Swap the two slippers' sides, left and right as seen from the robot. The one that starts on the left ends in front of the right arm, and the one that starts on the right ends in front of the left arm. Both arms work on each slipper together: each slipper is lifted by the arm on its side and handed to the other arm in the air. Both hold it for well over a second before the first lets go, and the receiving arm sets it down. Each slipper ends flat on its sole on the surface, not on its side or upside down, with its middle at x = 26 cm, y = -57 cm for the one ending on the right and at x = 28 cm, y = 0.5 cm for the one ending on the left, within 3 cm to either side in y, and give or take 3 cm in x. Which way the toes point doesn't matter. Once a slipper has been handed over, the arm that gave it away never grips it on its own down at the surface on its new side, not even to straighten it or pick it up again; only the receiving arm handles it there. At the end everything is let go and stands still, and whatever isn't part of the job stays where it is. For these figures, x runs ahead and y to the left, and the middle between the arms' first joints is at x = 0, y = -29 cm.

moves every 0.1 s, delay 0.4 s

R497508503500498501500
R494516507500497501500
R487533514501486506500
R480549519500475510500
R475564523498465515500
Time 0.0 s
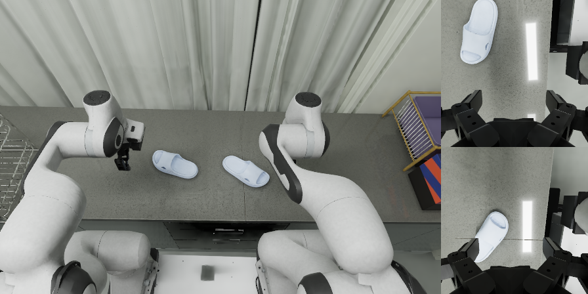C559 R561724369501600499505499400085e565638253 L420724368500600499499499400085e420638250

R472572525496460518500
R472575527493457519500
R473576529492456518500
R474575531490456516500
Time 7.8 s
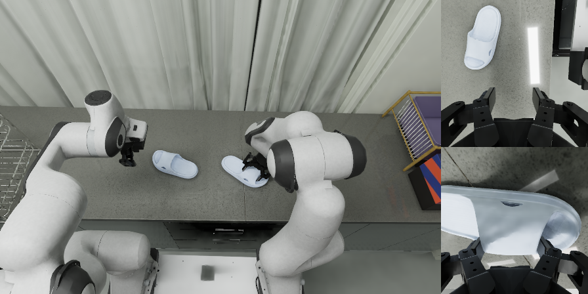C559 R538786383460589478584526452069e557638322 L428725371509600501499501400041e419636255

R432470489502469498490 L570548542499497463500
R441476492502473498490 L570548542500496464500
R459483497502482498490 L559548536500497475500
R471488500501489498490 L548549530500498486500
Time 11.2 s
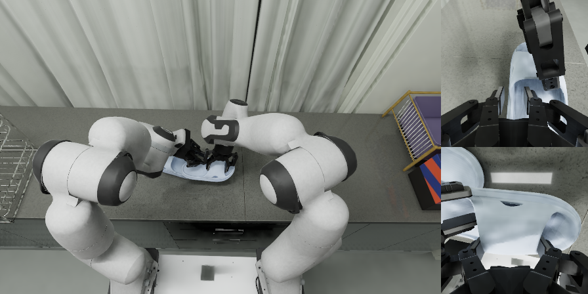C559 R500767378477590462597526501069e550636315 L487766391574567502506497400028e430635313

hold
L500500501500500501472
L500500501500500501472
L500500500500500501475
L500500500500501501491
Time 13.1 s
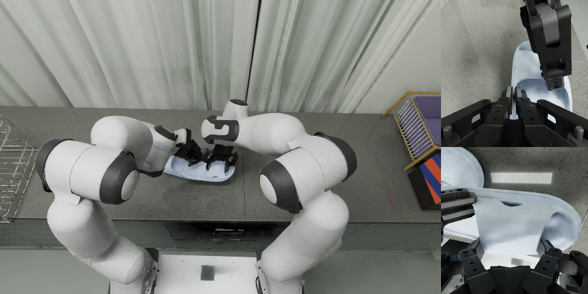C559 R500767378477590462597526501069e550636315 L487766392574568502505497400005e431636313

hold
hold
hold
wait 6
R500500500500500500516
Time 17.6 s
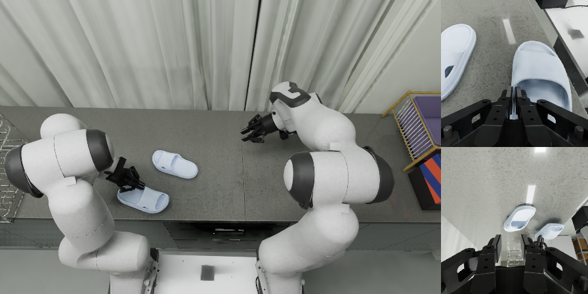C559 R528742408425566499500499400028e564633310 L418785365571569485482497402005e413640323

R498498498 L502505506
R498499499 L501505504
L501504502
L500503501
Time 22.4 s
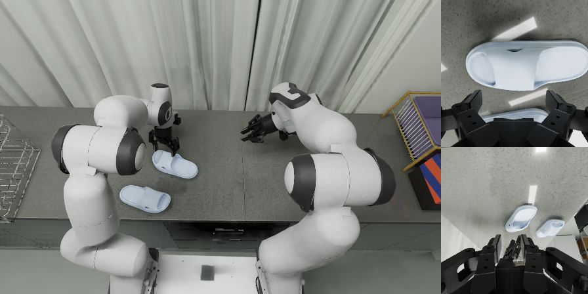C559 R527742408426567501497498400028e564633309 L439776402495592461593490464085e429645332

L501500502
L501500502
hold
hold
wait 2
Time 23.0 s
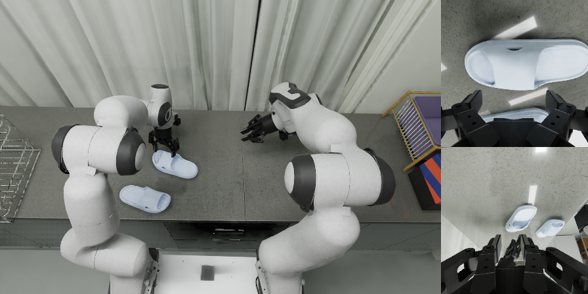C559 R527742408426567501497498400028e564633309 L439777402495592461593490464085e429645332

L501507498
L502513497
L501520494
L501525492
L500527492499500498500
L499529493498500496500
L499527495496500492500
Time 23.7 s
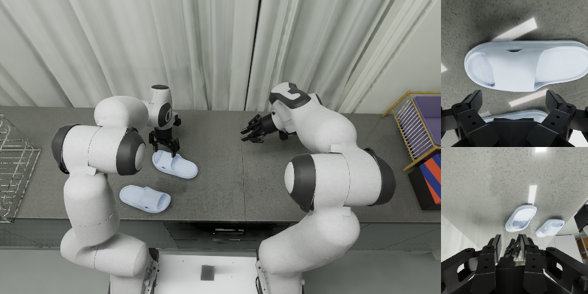C559 R527742408426567500497498400028e564633309 L439778402495592462592490463085e429646332

L499525497495500488500
L501520500495500486500
L502515503496500486500
L504511505497500490500
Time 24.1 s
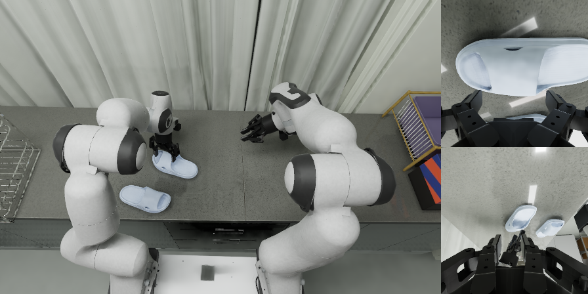C559 R527742408426567500497498400028e564633309 L438784398495592461592489463085e429647334

L505507507498500492500
L507506508498499494500
L507505508498499495500
L506506508498500495500
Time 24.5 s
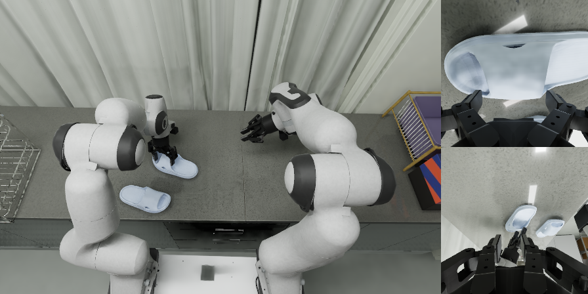C559 R527742408426567500497498400028e564633309 L437788396504591458591479463085e427648336

L505506507498500496500
L503506506498500496500
L502504504
L501502502
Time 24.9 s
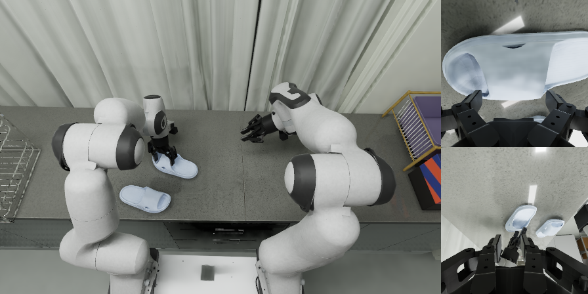C559 R527742408426567500497498400028e564633309 L438788397505591458590477463085e427649337

hold
L501498500
L501497499
L500498499
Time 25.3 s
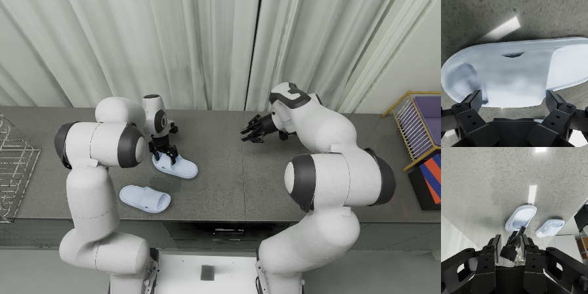C559 R527742408426567500497498400028e564633309 L439790398509589456590474464085e426650339

L500498498
L499498498
L499498498
L499498498
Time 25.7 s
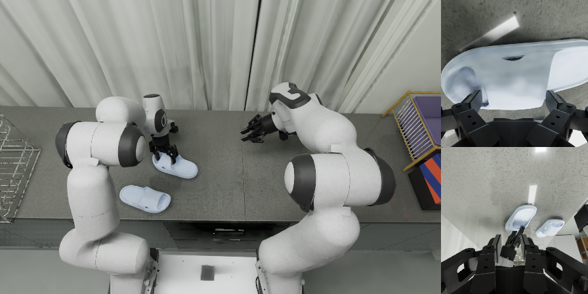C559 R527742408426567500497498400028e564633309 L439790399509589456589473464085e426651339

L499498498
L499498498
L499498498
L499498498
L499498498
L499499498
L499499497
L499500498
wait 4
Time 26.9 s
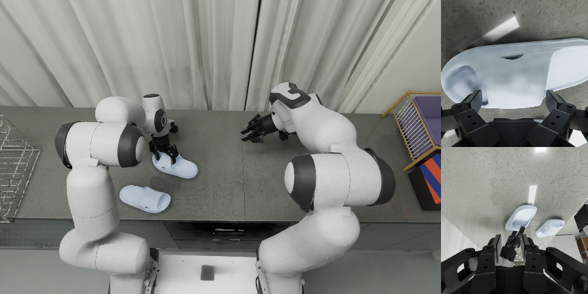C559 R527742408426567500497498400028e564633309 L439789398509589456589473464085e426651339

hold
L500501501500500501460
L500501501500500501460
L500501501500500501460
L501502500500500501460
L501503500500500501460
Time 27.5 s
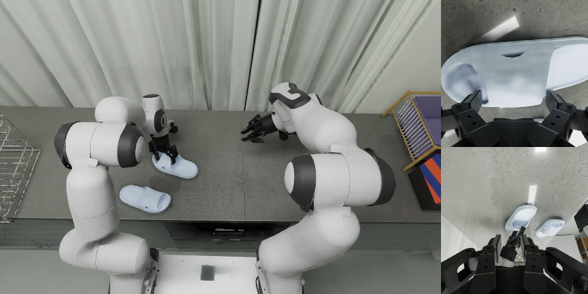C559 R527742408426567500497498400028e564633309 L439789398509589456589473464076e426650339

L501502501500500501460
L501502501500500501460
L501502501
L500502501
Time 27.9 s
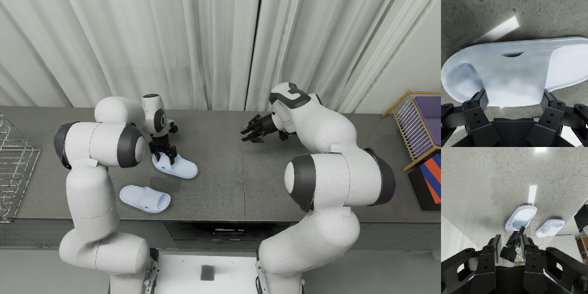C559 R527742408426567500497498400028e564633309 L439789398509589456589473464068e426650339

L500502501
L500502501
L499495501
L499487501
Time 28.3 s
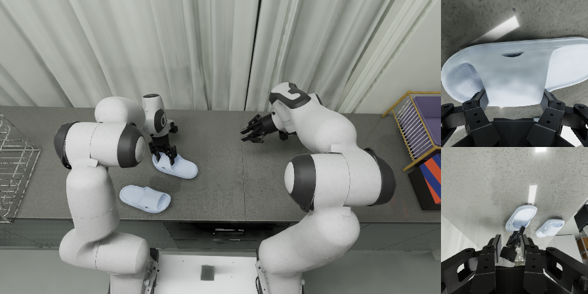C559 R527742408426567500497498400028e564633309 L439789398509589456590474464068e426650339

L511474500500497500490
L523460499500494500490
L545452496500488500490
L564450493500482499490
R491502499 L577455490500478498490
R481505499 L580461486500476498490
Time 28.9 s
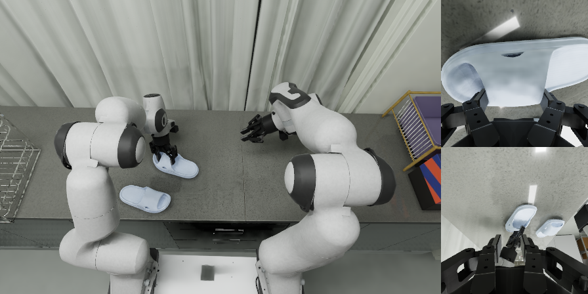C559 R527742408426567500497498400028e564633309 L441787398508590456591475466068e427649337

R459514497 L572468485499478498490
R439524496 L563472487500480498490
R436538496 L546478491500486498490
R441548495 L533482493501490498490
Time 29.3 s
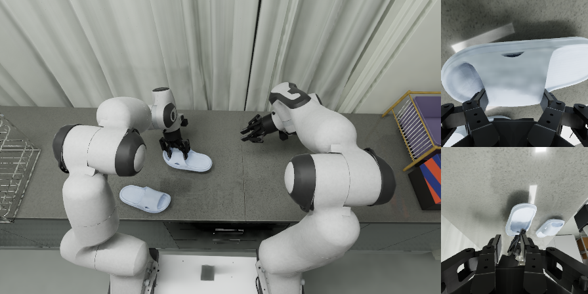C559 R526742408425567500497498400028e564633309 L462775397516590459596476484068e430645331

R460546497 L518486496501494497490
R476540499 L508489497501496497490
R490526503 L502491498500497497490
R497514506 L501492498500498498490
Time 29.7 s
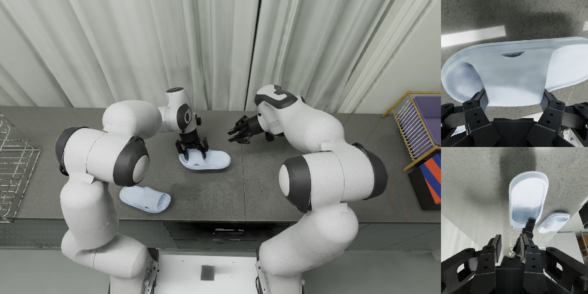C559 R508747407424565500498498400028e560634312 L479770393521590462597477499068e433642326

R498507507 L501492498500498498490
R498504506 L501492498500498498490
R498505505 L500492498
R499505504 L499493498
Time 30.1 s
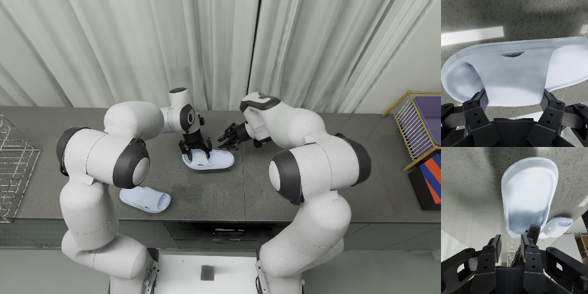C559 R503756406425566499499496400028e557636317 L481769393522590462597476500068e434642325

R498505503 L499495498
R498505501 L499498498
R498504501
R498503500
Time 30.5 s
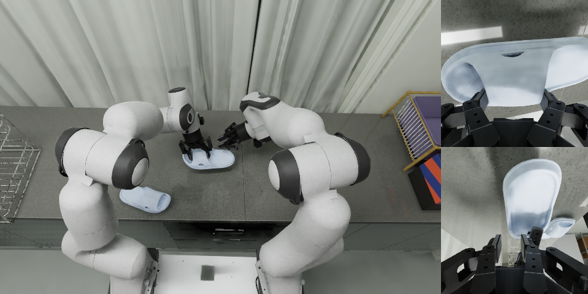C559 R503755407425566500498497400028e556636318 L481767393524590463597475502068e433641324

hold
hold
hold
hold
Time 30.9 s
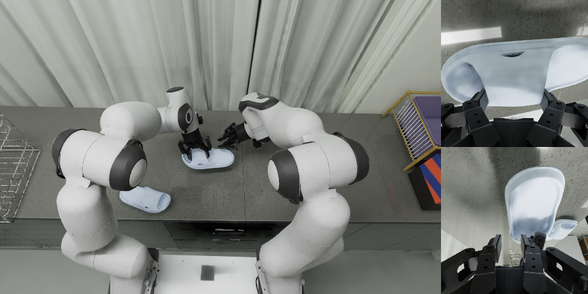C559 R502757407426567500497497400028e556636318 L481767392524590463597475502068e433641323

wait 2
L500501502
L501501502
L501501502
L501501502
L501501502
L501501502
L501501502
L501501502
L501501502
R496504500 L501501502
R492509500499501500500
R485517500
R480524500498500500500
R478527501
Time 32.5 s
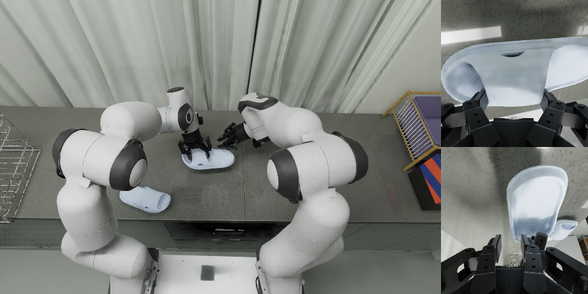C559 R502757407426567501497498400028e556637319 L481767392524590463597475502068e433641324

R478527502
R482522504
R486516504
R492510504
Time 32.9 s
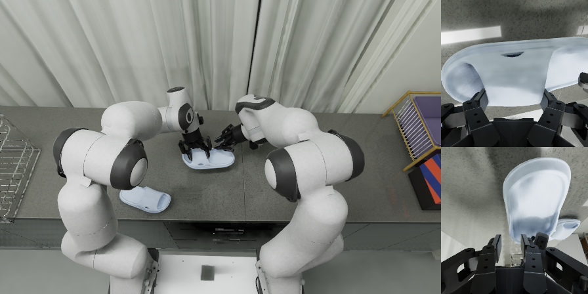C559 R498761406425566500496496400028e554638321 L481767393524589463597475502068e433641324

R496505504
R498502504
R499501504
R499501503
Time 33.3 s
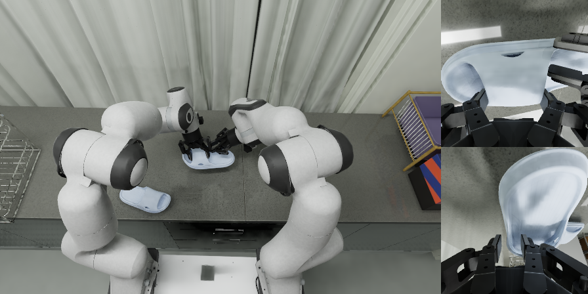C559 R493766407425566499497495400028e551640325 L481767393524589463597475502068e433641324

R499501502
R499502501500500500472
R499502501500500500472
R499501501500500500474
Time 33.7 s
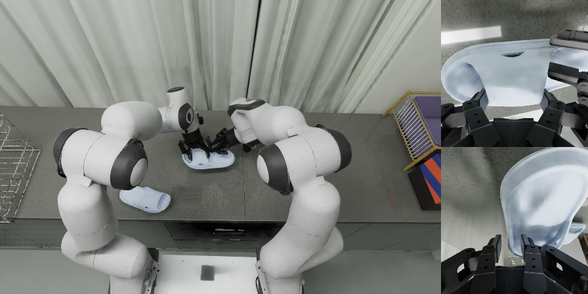C559 R493766407425566500497496400028e551641326 L481767393524589463597475502068e433641324

R500501500500500500489
R500500501500500500494
R500500500500500500494
R500500500500500500494
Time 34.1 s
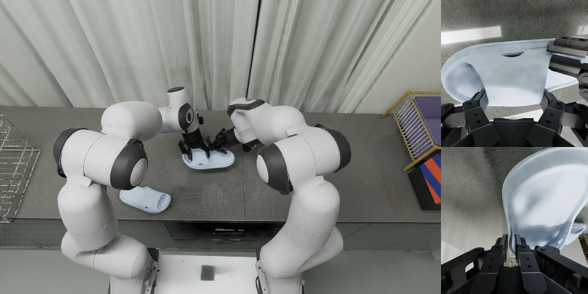C559 R493767407425566500497496400007e551641326 L481767393524590463597475502068e433641324

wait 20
L500499499500500500517
L500499499500500500517
L500499499500500500517
L500499500501500500511
L498501503
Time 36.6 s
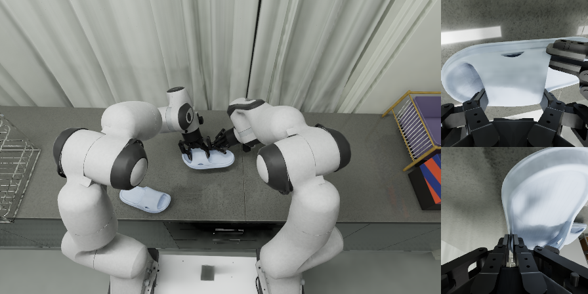C559 R492767407425566500497496400005e551641326 L481767393524590463597475502068e433641324

R501498501 L496502503
R501498501 L496503503
R501498500 L496504503
L496504503
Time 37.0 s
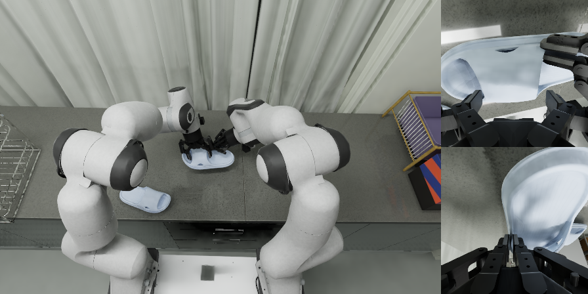C559 R492767407425567500497496400005e551641326 L482766392524589462597474501085e433641324

L497503502
L498502501
L497493504
L496483507
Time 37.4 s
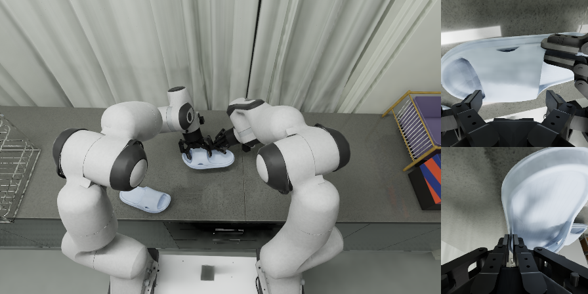C559 R492767408425567500497496400005e551641326 L481766392524590463597474501085e433641323

L486464514
L477445520
R509500494 L466439520
R518501489 L457441519
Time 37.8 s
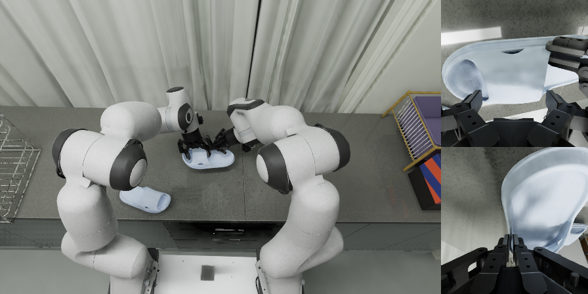C559 R492767408425567500497496400005e551641326 L480766393525590464597474502085e432640323

R538503477500498500495 L461457512
R554505464499495500495 L468471507499502502500
R569504453499493500495 L482486503498503502500
R578503446499491499495 L491494501498503502500
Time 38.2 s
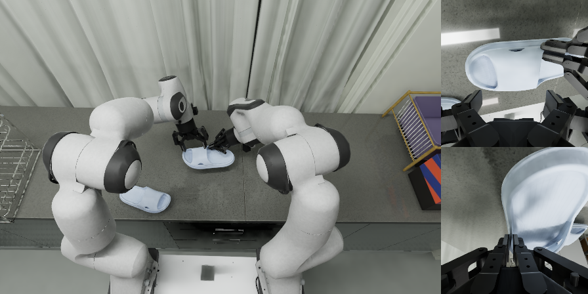C559 R493767408426567500496496400005e552641326 L473751399527590464596473503085e429638319

R580501443500490499495 L497497501498503502500
R578500441500489499495 L498498501498503503500
R576501441500489499495 L498498501498503503500
R575502442500489499495 L498498501498503503500
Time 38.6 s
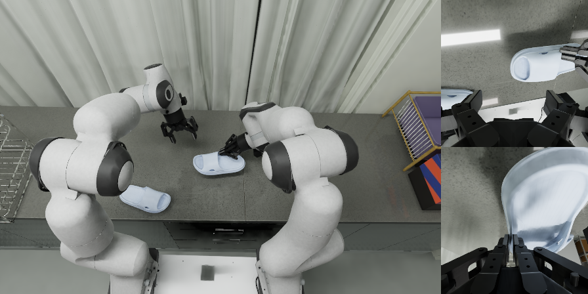C559 R510771399426567496501496400005e556639324 L466745400528589465596472504085e427636316

R574504444500489499495 L499498503499502502500
R573505445500489499495 L500500503
R566513449500491499495 L501502503
R559520454499492500495 L501503502
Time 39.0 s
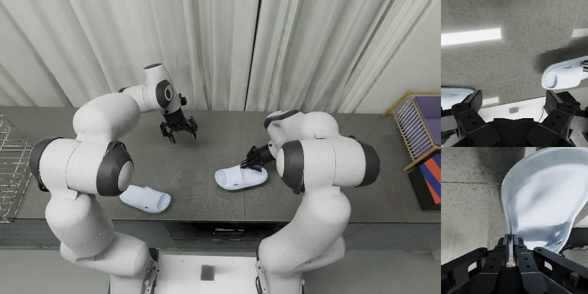C559 R534774384427568489512497401005e564637320 L465744400526589464596473503085e427636316

R539526466499495500495 L501503501
R522532476498496500495 L501502501
R509531485497496499495
R503528491497496498495
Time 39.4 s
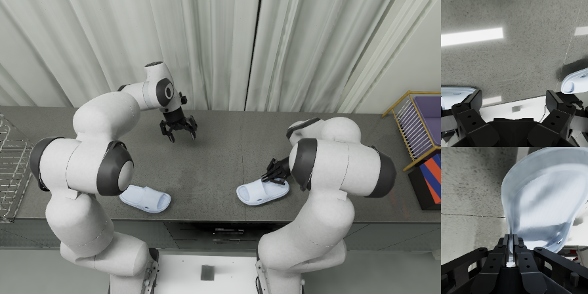C559 R557778368428568485520499402005e570637319 L465744401525590463597474501085e427637317

R501522498498497498495
R501516502
R500511504
R501508503
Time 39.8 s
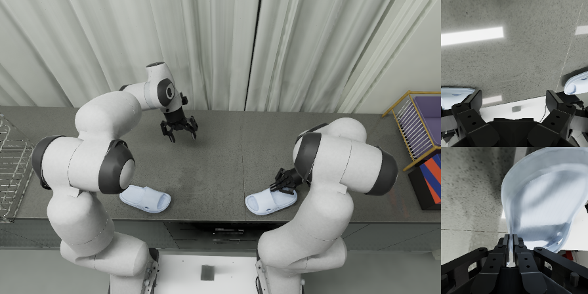C559 R561784363428567482522497403005e572638322 L465745401525590463597474501085e427637318

R500507503
R500506502
R500506502
R500506502
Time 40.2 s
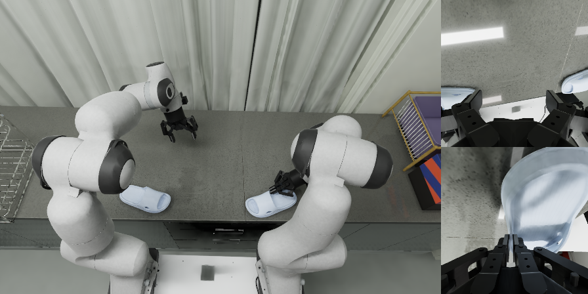C559 R561786363429567481523497403005e572640326 L465745401525590463597474502085e427637318

R500505501
R500504501
hold
hold
hold
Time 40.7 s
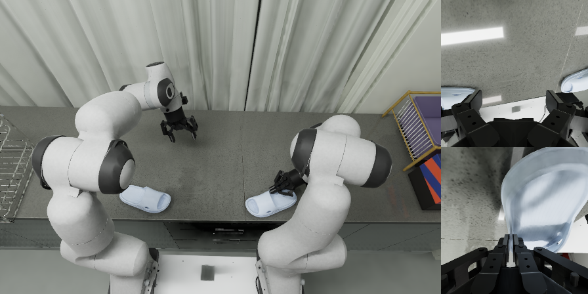C559 R561787363429568481523497403005e571640327 L465745401525590463597474502085e427637318

hold
hold
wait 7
R502498499500501500517
R503496500500500500517
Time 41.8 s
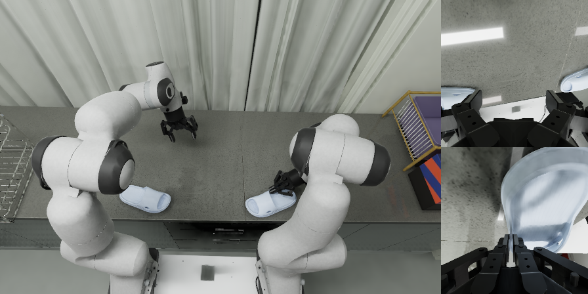C559 R561788364430568480524496403005e571641327 L465744401525590463597474502085e427637318

R508489502500500500517
R514481503500500500506
R525462506
R533443506
R533430506499501501540
